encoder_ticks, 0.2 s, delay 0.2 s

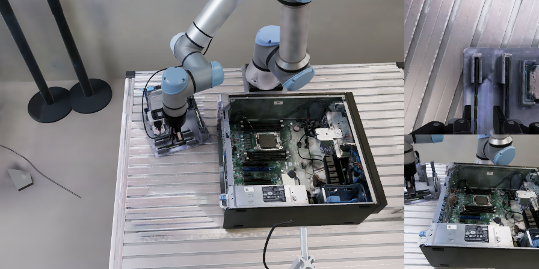R joints 24 -79 126 -141 -90 -173, 309 -373 53, 2 -8 -100, -96 -29 0, 26. Camera 1026 -316 1158, -55 3 -83, 6 100 0
2317,1152,3486,439,1021,76,26

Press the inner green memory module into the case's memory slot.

2287,1127,3464,521,1028,46,26
